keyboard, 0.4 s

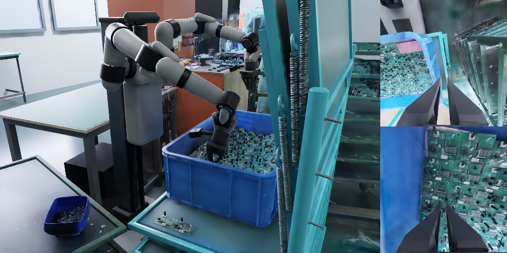R 81 508 1005, -22 97 6, 33 1 94, 11. L 299 353 1542, 3 100 2, 62 -4 78, 14. Camera 666, 0 34 94, 100 0 0

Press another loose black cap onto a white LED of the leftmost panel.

R> r1 x1 L> x1
